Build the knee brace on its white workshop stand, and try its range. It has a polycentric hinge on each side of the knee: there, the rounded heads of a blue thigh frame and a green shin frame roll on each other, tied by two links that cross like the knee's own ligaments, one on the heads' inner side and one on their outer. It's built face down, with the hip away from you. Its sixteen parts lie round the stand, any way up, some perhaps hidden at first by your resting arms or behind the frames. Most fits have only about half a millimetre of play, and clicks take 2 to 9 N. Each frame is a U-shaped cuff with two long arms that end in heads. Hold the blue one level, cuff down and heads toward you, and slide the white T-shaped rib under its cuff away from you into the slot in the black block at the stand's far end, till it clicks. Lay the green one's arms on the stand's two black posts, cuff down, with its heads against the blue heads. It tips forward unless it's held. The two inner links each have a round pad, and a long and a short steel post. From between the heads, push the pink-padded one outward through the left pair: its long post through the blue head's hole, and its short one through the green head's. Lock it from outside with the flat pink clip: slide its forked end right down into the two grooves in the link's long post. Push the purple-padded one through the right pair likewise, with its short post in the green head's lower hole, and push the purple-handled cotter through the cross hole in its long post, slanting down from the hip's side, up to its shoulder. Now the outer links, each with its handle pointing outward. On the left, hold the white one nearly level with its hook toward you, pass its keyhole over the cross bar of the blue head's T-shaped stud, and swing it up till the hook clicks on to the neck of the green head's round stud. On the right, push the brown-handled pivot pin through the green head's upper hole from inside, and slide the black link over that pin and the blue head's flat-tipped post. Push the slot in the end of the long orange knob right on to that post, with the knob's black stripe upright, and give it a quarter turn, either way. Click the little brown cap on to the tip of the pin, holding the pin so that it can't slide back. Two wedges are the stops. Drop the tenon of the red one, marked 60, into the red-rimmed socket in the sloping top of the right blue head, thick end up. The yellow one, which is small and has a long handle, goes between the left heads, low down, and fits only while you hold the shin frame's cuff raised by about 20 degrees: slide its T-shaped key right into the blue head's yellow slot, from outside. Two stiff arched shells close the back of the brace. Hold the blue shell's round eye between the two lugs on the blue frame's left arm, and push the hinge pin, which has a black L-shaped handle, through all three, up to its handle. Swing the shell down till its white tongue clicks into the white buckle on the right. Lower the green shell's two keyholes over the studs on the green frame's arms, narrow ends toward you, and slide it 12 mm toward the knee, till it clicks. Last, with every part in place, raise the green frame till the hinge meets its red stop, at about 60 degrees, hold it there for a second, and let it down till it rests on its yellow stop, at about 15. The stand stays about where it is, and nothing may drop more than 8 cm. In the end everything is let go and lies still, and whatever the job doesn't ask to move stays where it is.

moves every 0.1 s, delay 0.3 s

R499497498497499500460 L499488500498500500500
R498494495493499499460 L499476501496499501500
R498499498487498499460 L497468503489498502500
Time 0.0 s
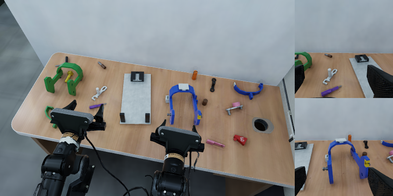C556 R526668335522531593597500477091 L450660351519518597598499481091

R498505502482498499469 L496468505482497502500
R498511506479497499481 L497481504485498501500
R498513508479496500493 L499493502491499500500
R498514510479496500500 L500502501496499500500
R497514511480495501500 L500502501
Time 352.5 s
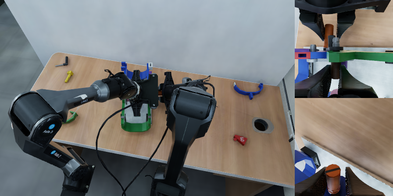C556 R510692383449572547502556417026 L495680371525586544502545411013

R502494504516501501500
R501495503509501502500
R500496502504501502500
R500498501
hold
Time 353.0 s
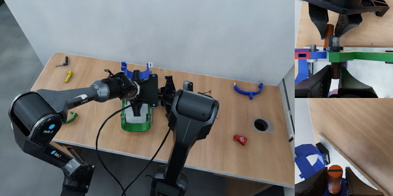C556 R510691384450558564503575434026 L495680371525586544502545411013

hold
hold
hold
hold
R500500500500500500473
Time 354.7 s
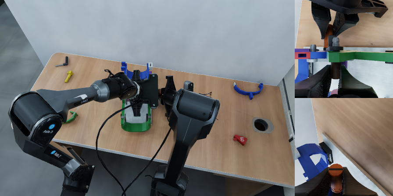C556 R510691385449556566501577436018 L495680371525586544502545411013

R500502500484501497490
R500502500484501498490
R500502499484500498490
R500502499484500498490
R499501500484500499490
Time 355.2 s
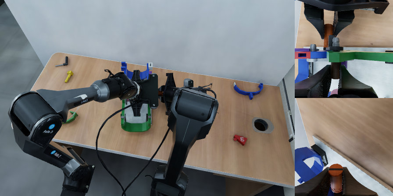C556 R510691384449567554500563423018 L495680371525586544502545411013

R499501499484501499490
R499501499484501499490
R499501499484501499490
R499501500484500499490
R499501499484500499490
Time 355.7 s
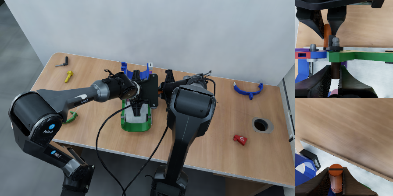C556 R510691384449577538500545411018 L495680371525586544502545411013

R499501499484500499490
R499501499484500499490
R499501499484500499490
R499500499484501499490
R499500500490501499490
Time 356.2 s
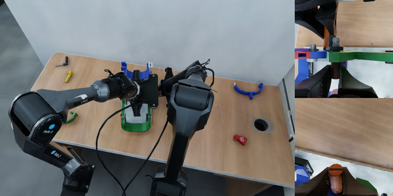C556 R510692383449584520501523403018 L495680371525586544502545411013

R499500500495501499490
hold
R498500501
R498500501
R498500501
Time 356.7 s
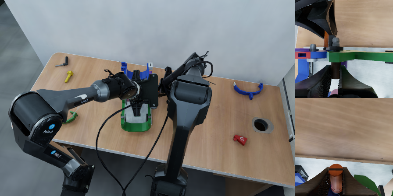C556 R510692383449586507500508400018 L495680371525586544502545411013

R499500501
hold
hold
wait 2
R500499501500500500514
R502498501501501500509
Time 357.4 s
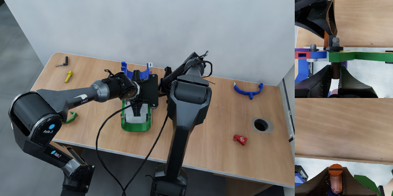C556 R510692383450586507501508400018 L495680371525586544502545411013

R502499501501501500506
R502499501
R502499501
R502499501
R502499501
R502499501
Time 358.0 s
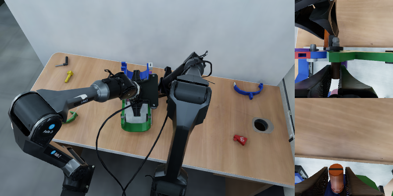C556 R510692383450586507501508400026 L495680371525586544502545411013

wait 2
R508503501500500500510
R516508501500500500510
R526513500501500499505
R534515498502499497500
R537510491505498490500
R538505485508496484500
R537500479510495480500
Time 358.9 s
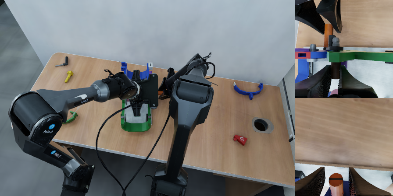C556 R515694383450586507500509400035 L495680371525586544502545411013

R537496478511494478500
R537494477511493478500
R536494477511493478500
R535493477511492478500
R533492477510491477500
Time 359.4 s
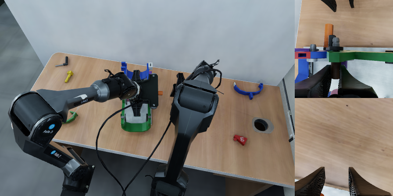C556 R528695376468594515508518402035 L495680371525586544502545411013

R531491477510491477500
R529491477510490478500
R527490478509490478500
R526490478509489478500
R525492483509489478500
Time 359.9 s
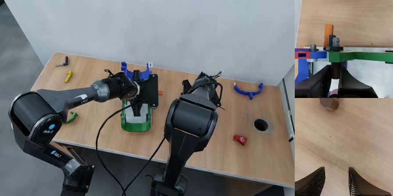C556 R539693366494596526525527407035 L495680371525586544502545411013

R525495488509488478500
R525501498509487479500
R525505505508487479500
R522505508508488481500
R519505509507489483500
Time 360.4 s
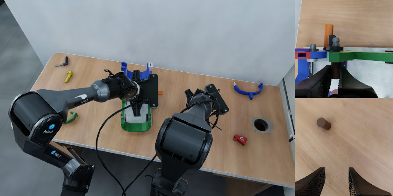C556 R548691358515591538546527415035 L495680371525586544502545411013

R515505507506489485500
R513505507505490486500
R511504506505490487500
R509504506505490487500
R507503506505490486500
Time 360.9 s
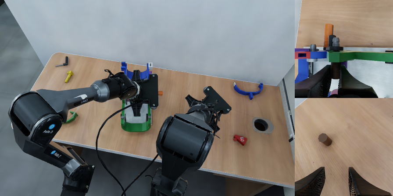C556 R555693361529582550564523427035 L495680371525586544502545411013

R507501505506491486500
R506500505506491486500
R504499505506490487500
R502498505506489487500
R500497504506489487500
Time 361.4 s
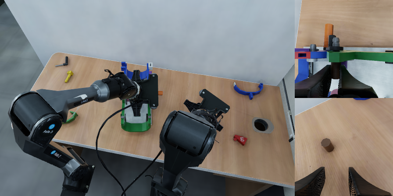C556 R558694363534573560577516438035 L495680371525586544502545411013

R498496504507489487500
R497495503507489487500
R495494503507489487500
R494493503508489487500
R497497507506492490500
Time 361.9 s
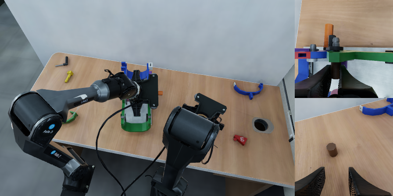C556 R558694364536561570586507450035 L495680371525586544502545411013

R501501510504496494500
R503503511502498497500
R504503511
R505501512
R504500512
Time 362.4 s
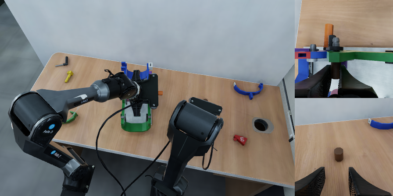C556 R556693366534552578592500460035 L495680371525586544502545411013

R504501512
R504500511
R504499508
R503498506
R502497504
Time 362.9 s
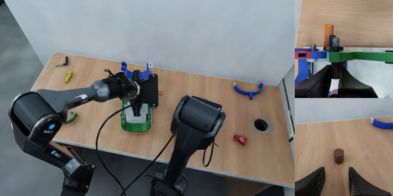C556 R557695369534552578592500460035 L495680371525586544502545411013

R502497504
R502497504
R502497504
R502497503
R501498502
hold
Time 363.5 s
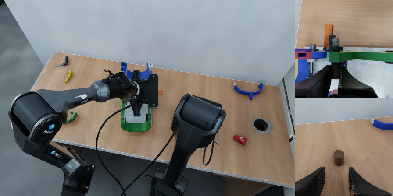C556 R558696370534552578592500460035 L495680371525586544502545411013

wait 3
R504503505500497499500
R507506510500494499500
R507508514500494499500
R505508514500495500500
R503507512
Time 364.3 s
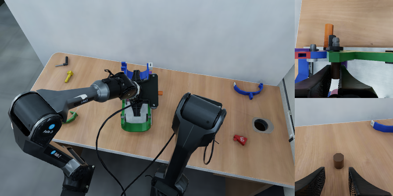C556 R559696372534551579592499461035 L495680371525586544502545411013

R503504507
R502503505
R502503505
R502504506
R502504507
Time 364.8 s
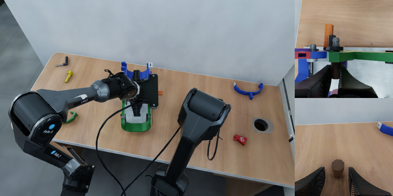C556 R560698377530550581594498466035 L495680371525586544502545411013

R502504507
R501503504
R500501502
hold
hold
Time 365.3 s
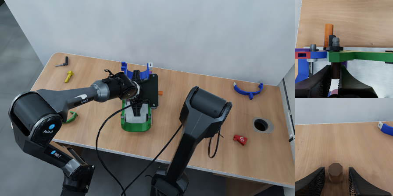C556 R562700379530551581594498466035 L495680371525586544502545411013

hold
R499500500501500501464
R500500500500500501464
R500500500500500500479
R500500500500500500482
R500500499500500500482
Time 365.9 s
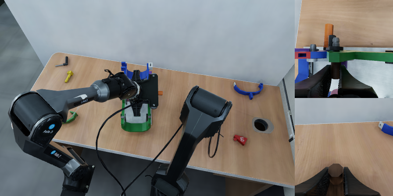C556 R562700379530550581594498466020 L495680371525586544502545411013

R500500499500500500482
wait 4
R499496500
R499492500
R500485500
R500481499
R501484497498502501490
R503489495497504502490
R505494493496505502490
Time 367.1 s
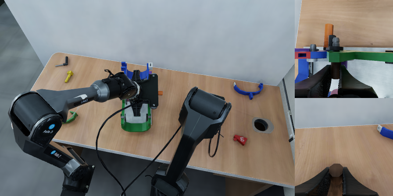C556 R562697379530550581594498466018 L495680371525586544502545411013

R506497493496506503490
R506497492497507503490
R506497492497508504490
R505498492497508504490
R504499491497508504490
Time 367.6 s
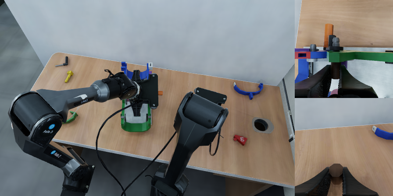C556 R563694377532554578593499462018 L495680371525586544502545411013

R504498491497507504490
R503498491497507505490
R502499490497507505490
R502499490497507505490
R501499490498507505490
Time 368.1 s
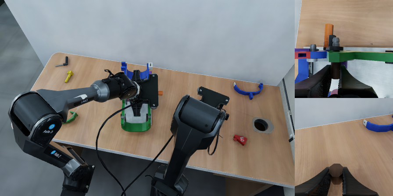C556 R564694374537558573589502454018 L495680371525586544502545411013

R500499490497507506490
R498499490497506506490
R497500490497506506490
R497500490498506506490
R497500490498506507490
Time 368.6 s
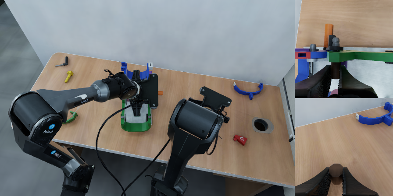C556 R565694370539563567584505446018 L495680371525586544502545411013

R495500489497507507490
R494501488497507508490
R492501487497507509490
R491501487497507510490
R488501487497507511490
